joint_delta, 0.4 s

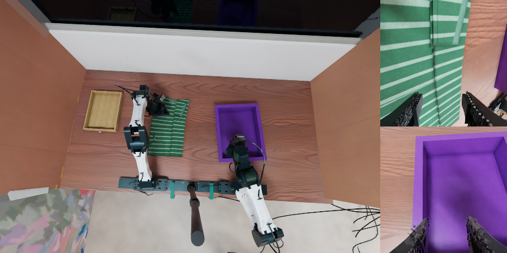R joints 18 43 39 -38 12 11, 252 -211 198, 75 2 -66, 3 -100 0, 37. L joints 4 136 116 -80 38 14, 432 195 96, -7 -60 -79, -7 -79 61, 38. Camera 73 19 1164, 26 1 -97, 4 -100 0

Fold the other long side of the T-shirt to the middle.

R500500500500500500501 L491448454552295445499
